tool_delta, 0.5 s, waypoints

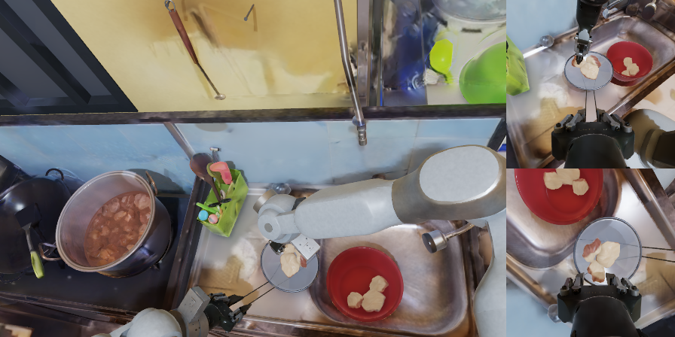R -142 981 341, -13 98 15, -76 0 -65, 45. L -248 936 184, 35 86 37, 72 0 -69, 26. Camera 1158, -20 84 51, 97 24 0

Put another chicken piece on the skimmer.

R536492432499500500501 L500500500500500500474
